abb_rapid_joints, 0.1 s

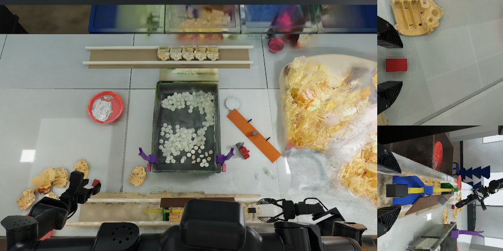R joints -2 -59 70 -53 -52 -75 66, 130 -266 101, -1 97 -26, 100 1 -1, 53. L joints -54 91 -119 -90 75 -10 -6, 263 534 39, 48 -14 -86, -29 -96 -1, 53. Camera 74 59 1389, 35 0 -94, 0 -100 0
T_ROB_R: MoveAbsJ [-2.0,-58.8,69.5,-52.8,-52.3,-74.7,65.9], vmax, fine, tool0;
T_ROB_R: g_MoveTo 53.1;
T_ROB_L: MoveAbsJ [-54.4,91.0,-118.7,-89.9,74.5,-10.5,-6.2], vmax, fine, tool0;
T_ROB_L: g_MoveTo 53.5;

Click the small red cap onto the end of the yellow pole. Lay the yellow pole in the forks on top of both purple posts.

T_ROB_R: MoveAbsJ [-2.2,-58.5,69.6,-53.8,-49.4,-73.9,62.9], vmax, fine, tool0;
T_ROB_R: g_MoveTo 53.8;
T_ROB_L: MoveAbsJ [-53.9,88.7,-119.2,-88.1,75.5,-10.9,-5.5], vmax, fine, tool0;
T_ROB_L: g_MoveTo 54.2;
